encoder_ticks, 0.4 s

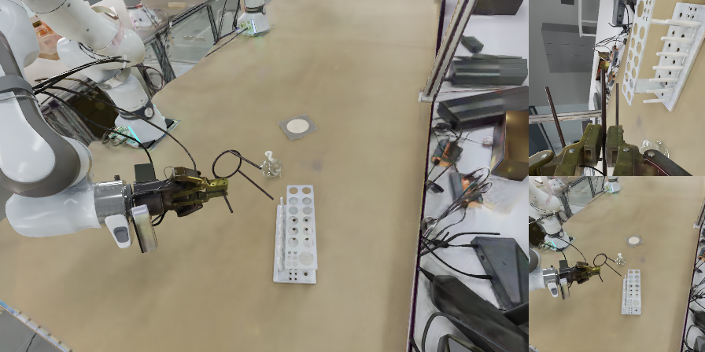R joints -64 27 15 -114 71 105 -49, 554 -265 194, 68 67 -29, -20 -21 -96, 5. Camera 841 -532 641, -35 56 -75, 90 41 -12
1324,2353,2215,747,2855,3239,1492,5

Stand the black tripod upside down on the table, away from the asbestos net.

1315,2417,2214,814,2831,3236,1300,0
